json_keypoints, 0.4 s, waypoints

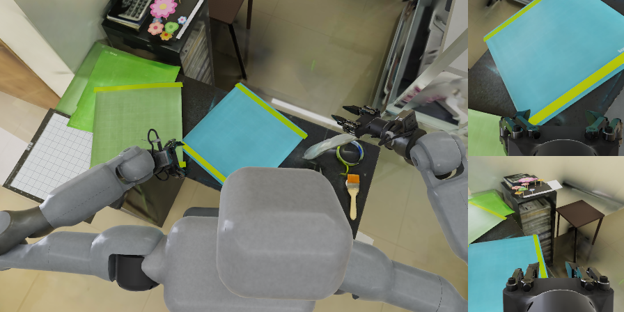R 430 -281 315, 60 49 -63, 64 -76 2, 45. L 348 188 79, 39 -38 -84, -91 -31 -28, 89. Camera -7 21 1209, 31 0 -95, 4 -100 1
{"right": {"points": [357.7, -340.3, 391.3, 408.5, -256.4, 314.7, 450.6, -306.4, 315.8]}, "left": {"points": [301.6, 233.8, 179.4, 298.3, 170.8, 63.5, 397.7, 205.2, 93.7]}}

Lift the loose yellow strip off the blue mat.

{"right": {"points": [364.9, -281.4, 368.7, 410.4, -195.4, 291.1, 455.1, -243.1, 292.1]}, "left": {"points": [319.0, 206.0, 177.7, 324.7, 164.6, 61.5, 380.9, 170.5, 76.8]}}
